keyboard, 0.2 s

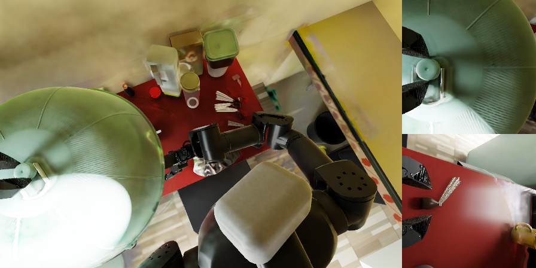R -188 892 2, -64 71 -31, -44 0 90, 44. L -382 412 -4, 3 100 2, 66 0 -75, 37. Camera 958, 0 98 19, 100 0 0

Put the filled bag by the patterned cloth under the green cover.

R> a1 r5 w1 k1 e1 j1 L> x37
